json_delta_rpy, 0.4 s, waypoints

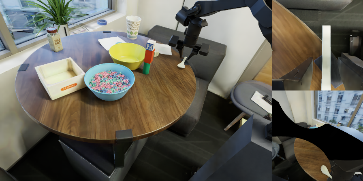R 413 -247 21, 2 -20 -98, -99 -15 1, 31. Camera 269 497 405, 35 -65 -67, -83 -55 10

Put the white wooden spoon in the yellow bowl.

{"arm": {"position": {"x": -0.3, "y": -0.5, "z": -2.4}, "rotation": {"roll": 0.1, "pitch": 0.3, "yaw": -0.2}, "grip": 0.00}}
